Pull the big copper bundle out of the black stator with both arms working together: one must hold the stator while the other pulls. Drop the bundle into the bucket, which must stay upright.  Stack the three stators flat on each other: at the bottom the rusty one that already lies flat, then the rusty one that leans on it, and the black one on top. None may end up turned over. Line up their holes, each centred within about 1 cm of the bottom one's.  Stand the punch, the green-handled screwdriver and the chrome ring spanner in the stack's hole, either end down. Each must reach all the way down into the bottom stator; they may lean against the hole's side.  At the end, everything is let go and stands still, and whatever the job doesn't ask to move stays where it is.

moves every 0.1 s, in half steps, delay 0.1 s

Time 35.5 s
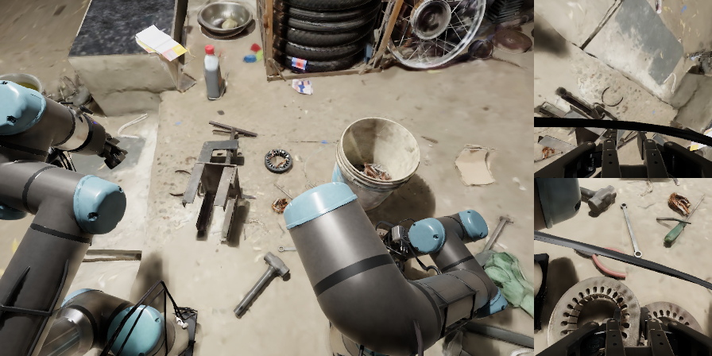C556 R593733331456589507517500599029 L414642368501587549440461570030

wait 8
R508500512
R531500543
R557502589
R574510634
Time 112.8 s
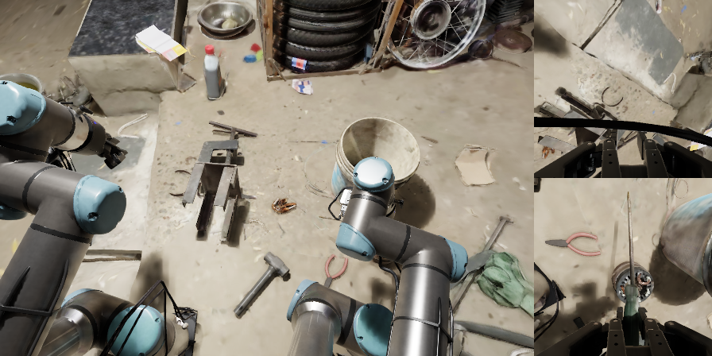C556 R587691335540592504542478588023 L414642368501587549440461570030

R509478476495498492490
R504488489
R502494494
hold
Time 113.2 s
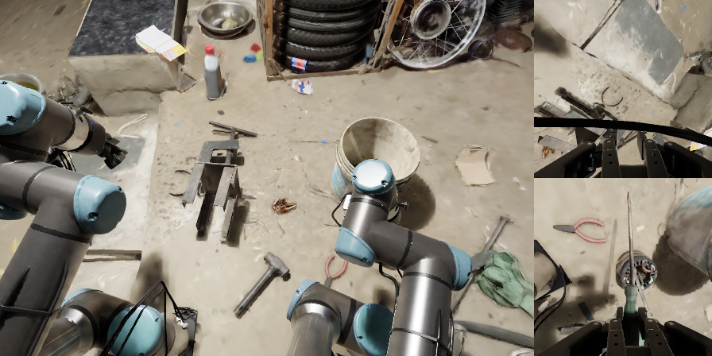C556 R589688330544590502539479590023 L414642368501587549440461570030

hold
R518494509497498497490
R565482526488492485490
R630468546476488474490
R696458559463484463490
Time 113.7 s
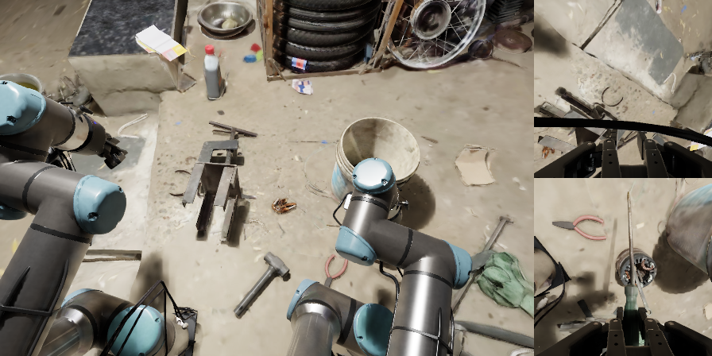C556 R592687331546589500538480590023 L414642368501587549440461570030

R735454561452484457490
R741458551448486457490
R702468536453490466490
R642478520466494477490
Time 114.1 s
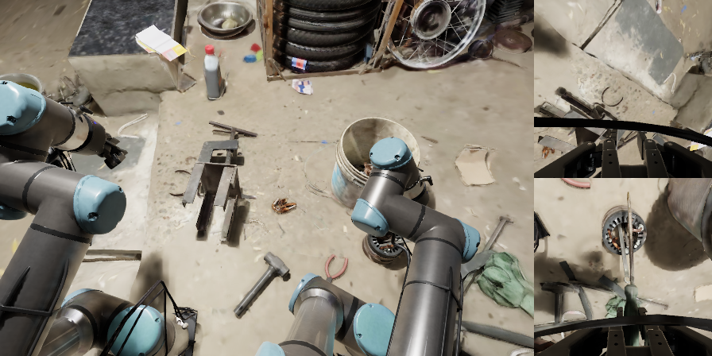C556 R613682337558581491530489595023 L414642368501587549440461570030

R586488510480496486490
R547494507488498491490
R522496504495498496490
R512498502
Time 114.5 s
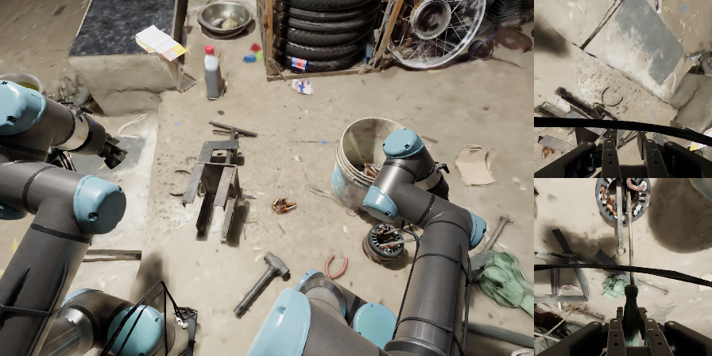C556 R630680340566573482527500596023 L414642368501587549440461570030

R506498502
hold
hold
hold
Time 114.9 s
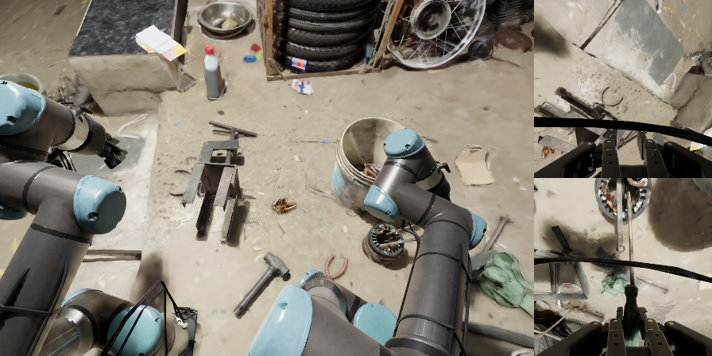C556 R631680340567572482526500597023 L414642368501587549440461570030

R501512503
R499524504
R498534506
R494544504
R493548506
R493550506
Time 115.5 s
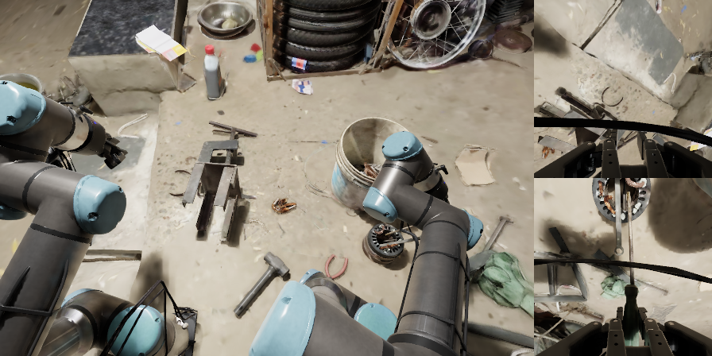C556 R631683341567572482526500596023 L414642368501587549440461570030

R493550506
R493548506
R494544504
R492542504
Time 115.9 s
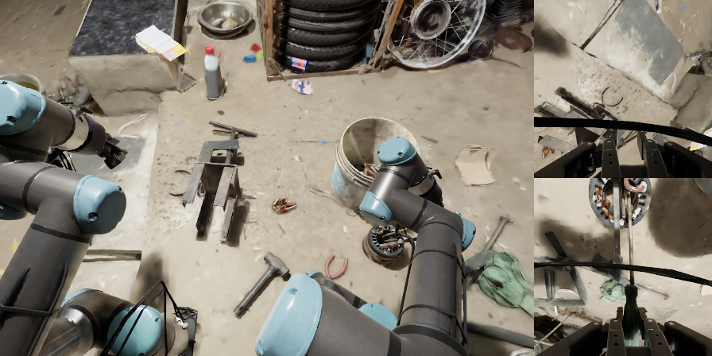C556 R630688341567572482526500596023 L414642368501587549440461570030

R493538502
R493536502
R496532500
R496530500
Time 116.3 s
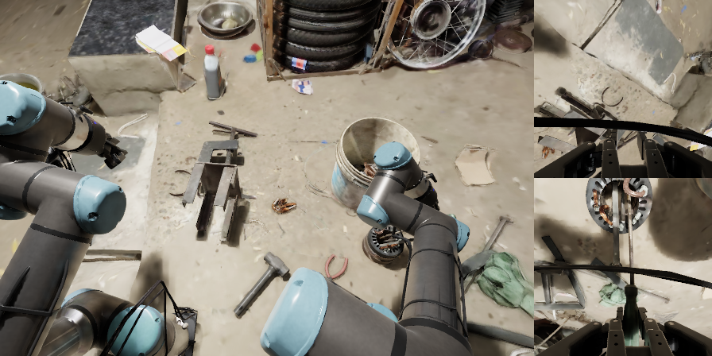C556 R630693342567572482526500596023 L414642368501587549440461570030

R496526500
R496524500
R496522500
R496520500
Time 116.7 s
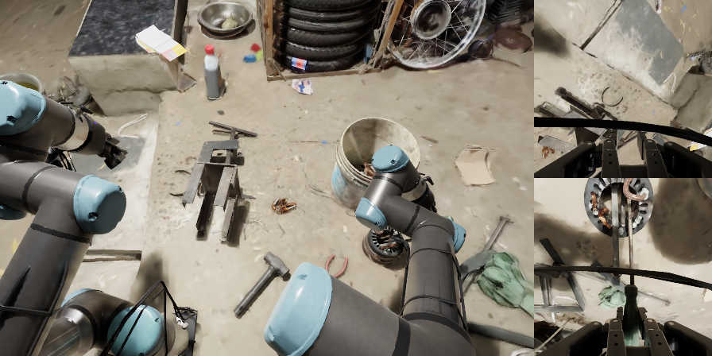C556 R629696342567572482526500596023 L414642368501587549440461570030

R496520500
R496518500
R496516500
R496514500
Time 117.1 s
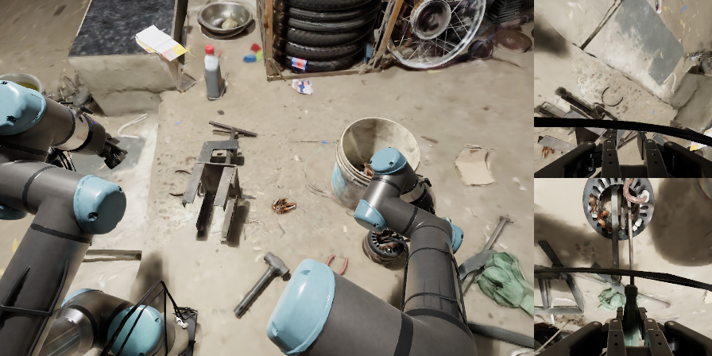C556 R629698342567572482526500596023 L414642368501587549440461570030

R496514500
R496512499
R498512499
R498512499
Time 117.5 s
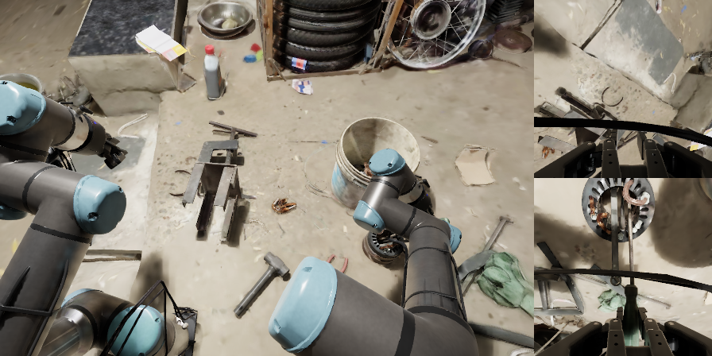C556 R629699342567572482526500596023 L414642368501587549440461570030

R498510499
R498510499
R496510499
R496510500
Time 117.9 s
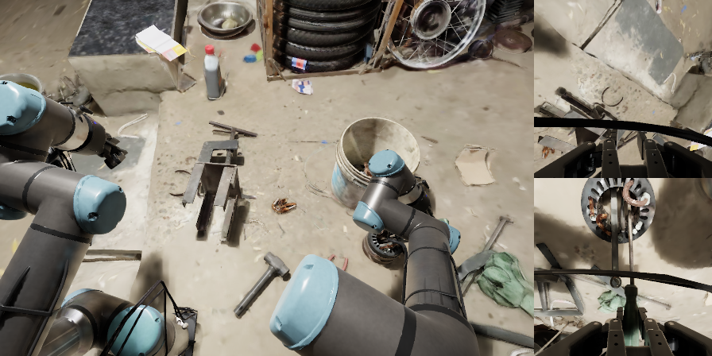C556 R629700342567572482526500596023 L414642368501587549440461570030

R496512500
R496512500
R498510499
R498508499
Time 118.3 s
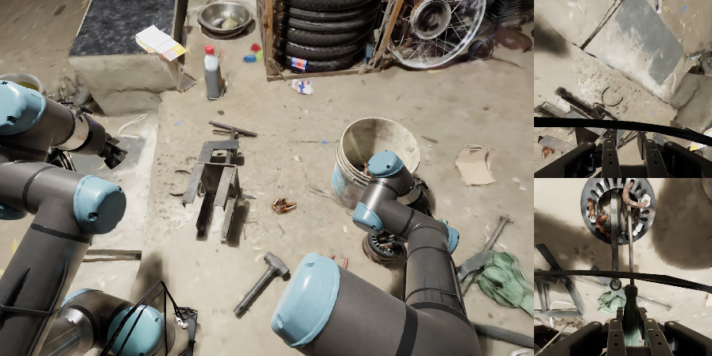C556 R629701342567572482526500596023 L414642368501587549440461570030

R498506499
R498504499
R498504499
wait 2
R498502499500500500523
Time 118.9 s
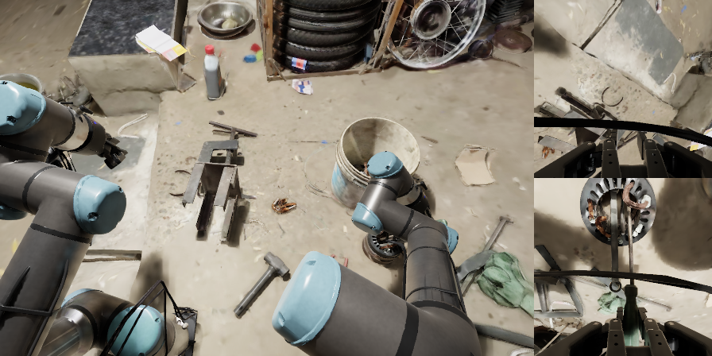C556 R628702342567572482526500597023 L414642368501587549440461570030

R498500499500500500523
R494490500500500500523
R489478502500500500523
R486468503500500500521
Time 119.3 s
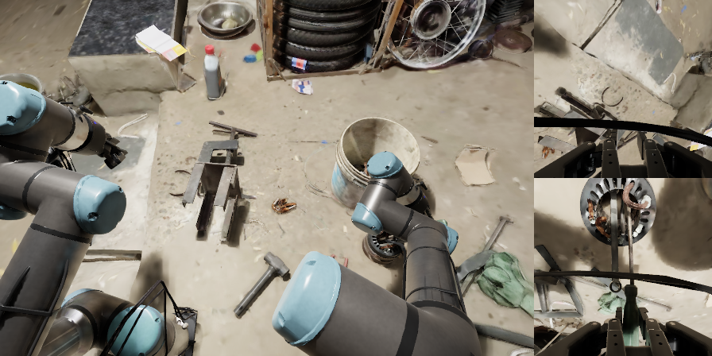C556 R628702342567572482526500596034 L414642368501587549440461570030

R483458505
R483456506
R483456506
R481456506
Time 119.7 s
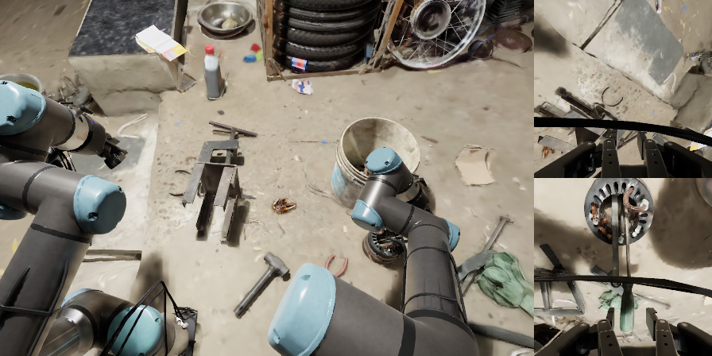C556 R626698343567572482526500596046 L414642368501587549440461570030

R481454506
R481454506
R481452506
R481452506
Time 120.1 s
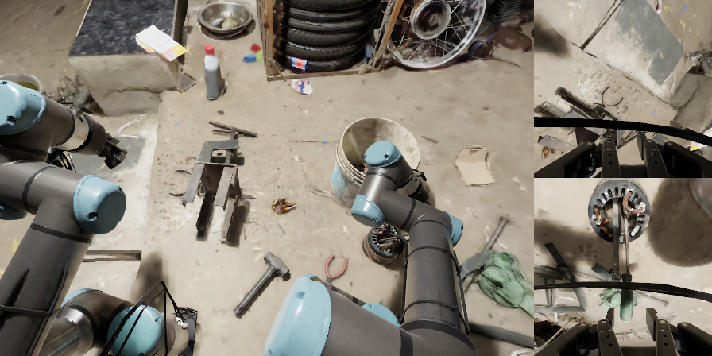C556 R624693343567572482526500596046 L414642368501587549440461570030

R482454504
R486466503
R490476503
R496486500
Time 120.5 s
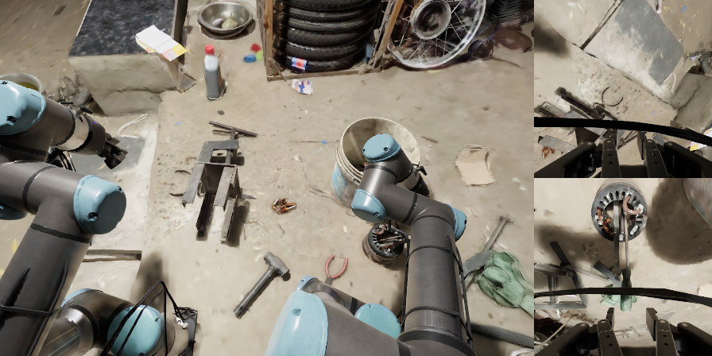C556 R622688344567572482526500596046 L414642368501587549440461570030

R497492501
R498494499
R500496500
hold
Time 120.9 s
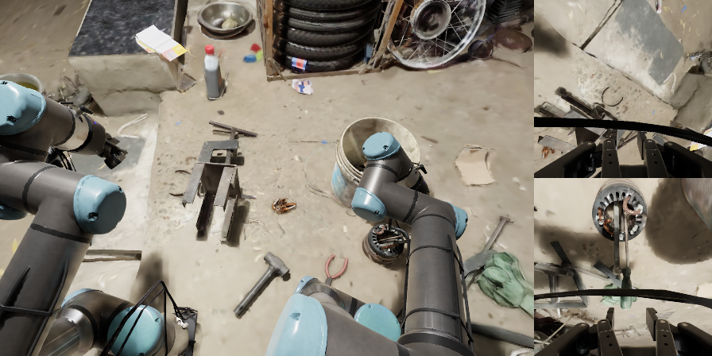C556 R622687344567572482526500596046 L414642368501587549440461570030

hold
hold
hold
hold
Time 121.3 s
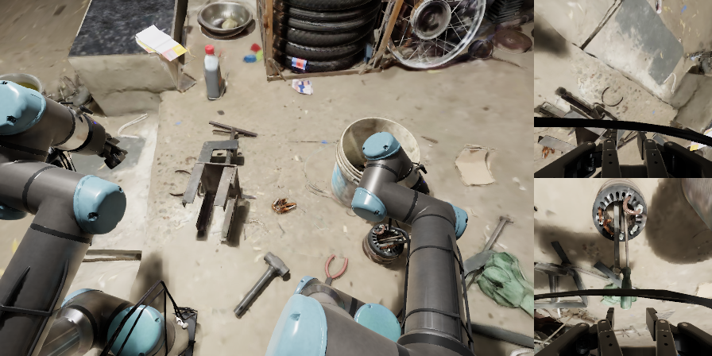C556 R622687344567572482526500596046 L414642368501587549440461570030

hold
hold
hold
hold
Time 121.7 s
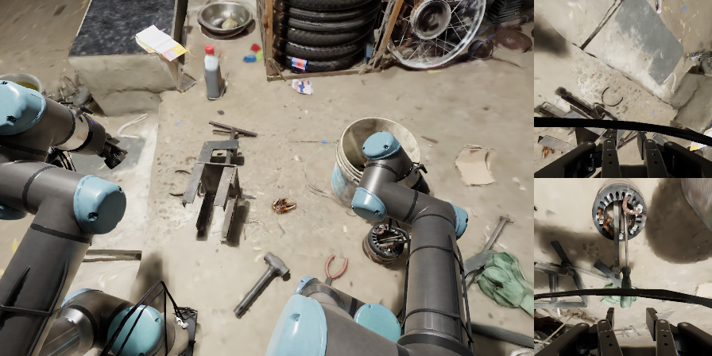C556 R622686344567572482526500597046 L414642368501587549440461570030

hold
hold
hold
hold
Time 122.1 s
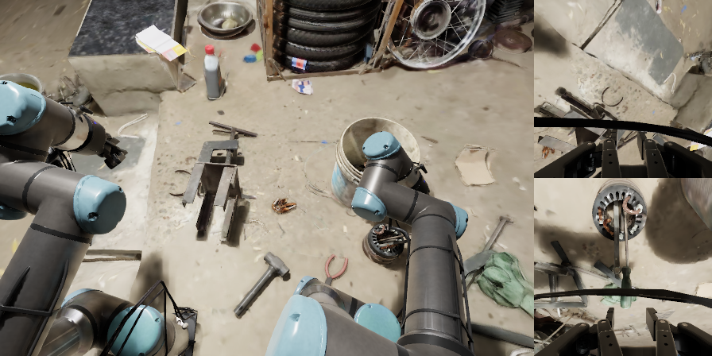C556 R622686344567572482526500597046 L414642368501587549440461570030

done
